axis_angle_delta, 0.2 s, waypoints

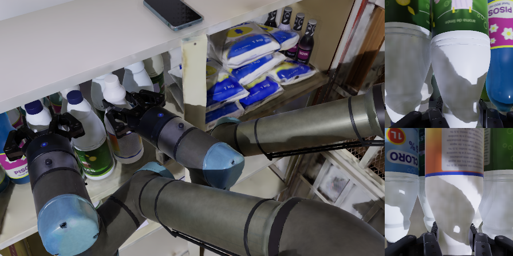R 571 293 204, 96 28 -7, -28 96 0, 43. L 583 449 223, 98 -7 -17, 7 100 0, 48. Camera 20 443 712, 57 -36 -74, -54 -84 0

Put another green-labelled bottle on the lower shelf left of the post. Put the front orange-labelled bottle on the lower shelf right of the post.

right position: -1.5 -0.8 0.0; rotation: -0.89 0.46 0.07 0.6; gripper: 0.4
left position: -1.5 0.2 0.0; rotation: 0.15 -0.02 -0.99 0.1; gripper: 0.9
